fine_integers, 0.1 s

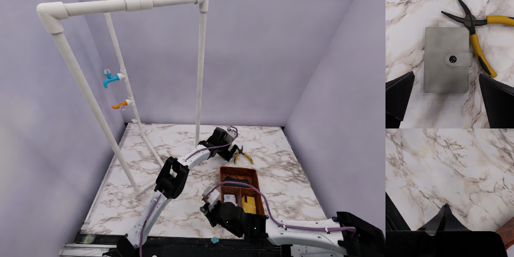R 162 25 108, 57 71 -42, 78 -62 0, 0. L 513 -129 53, 51 -65 -57, -78 -63 2, 88. Camera -85 68 834, 71 0 -71, 2 -100 1
16158,2452,10789,-20908,-10082,-13315,0,51324,-12934,5339,22239,-10565,11615,8838

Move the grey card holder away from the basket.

16157,2453,10790,-20908,-10083,-13315,0,52209,-13454,5946,21992,-10734,11759,8880
